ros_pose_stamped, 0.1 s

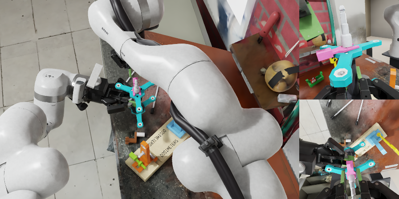R 629 -51 317, -24 2 -97, -12 -99 1, 25. L 582 -46 219, -50 -87 1, -87 50 0, 22. Camera 2 62 1208, 50 -13 -86, -25 -97 0
right_pose: {position: {x: 0.6288, y: -0.0512, z: 0.3173}, orientation: {x: -0.991, y: 0.062, z: 0.122, w: 0.005}}
right_gripper: {position: 0.0254}
left_pose: {position: {x: 0.5816, y: -0.0459, z: 0.2189}, orientation: {x: 0.355, y: -0.610, z: 0.356, w: 0.613}}
left_gripper: {position: 0.0223}

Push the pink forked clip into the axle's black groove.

right_pose: {position: {x: 0.6351, y: -0.0550, z: 0.3385}, orientation: {x: -0.991, y: 0.031, z: 0.129, w: 0.017}}
right_gripper: {position: 0.0258}
left_pose: {position: {x: 0.5815, y: -0.0458, z: 0.2188}, orientation: {x: 0.355, y: -0.610, z: 0.356, w: 0.613}}
left_gripper: {position: 0.0002}
